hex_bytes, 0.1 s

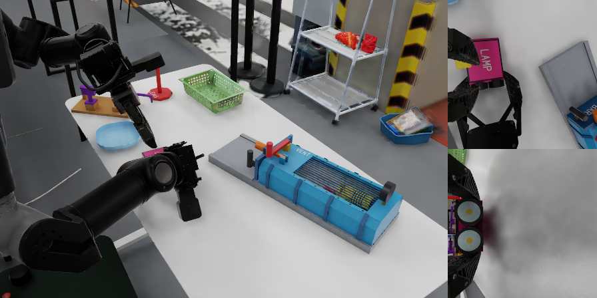R -168 706 877, -33 61 72, -91 0 -42, 72. L -186 621 878, 39 92 -6, 28 -18 -94, 35. Camera 722, 0 59 81, 100 0 0

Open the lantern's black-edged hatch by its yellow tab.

7FD8027FC800800800AA07D97C182683E7DB7D9A35
